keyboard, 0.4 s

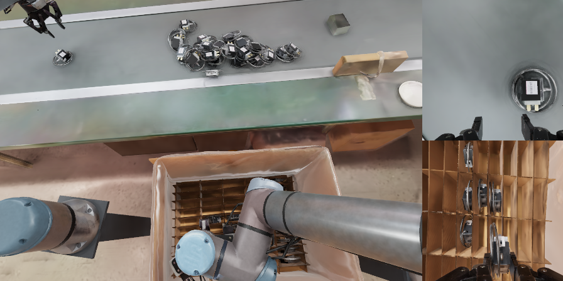R -57 771 -46, 0 100 0, 10 0 -100, 26. L -686 653 763, 1 100 0, -56 1 -83, 52. Camera 737, -6 93 36, 100 6 0

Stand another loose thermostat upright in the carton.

R> x26 L> x1
